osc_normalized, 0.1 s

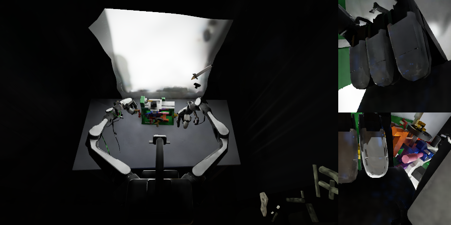R 396 -150 133, -76 61 -21, -50 -34 80, 89, tips 34 133 70, 39 16 79, 26 76 4, 40 74 -8, 53 73 -26. L 553 198 91, -10 -94 -32, 99 -5 -17, 14, tips 37 -93 69, 36 -52 70, 20 -73 12, 33 -72 -2, 47 -71 -16. Camera -172 -18 1301, 51 -3 -86, -1 -100 2

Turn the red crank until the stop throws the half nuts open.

[0.000, 0.000, 0.000, 0.000, 0.000, 0.000, -0.95, 0.000, 0.000, 0.000, 0.000, 0.000, 0.000, 0.000, 0.000, 0.000, 0.000, 0.000, 0.000, 0.000, 0.000, 0.000, -0.008, -0.001, 0.001, 0.000, 0.000, 0.000, 1.00, 0.000, 0.000, 0.000, 0.000, 0.000, 0.000, 0.000, 0.000, 0.000, 0.000, 0.000, 0.000, 0.000, 0.000, 0.000]
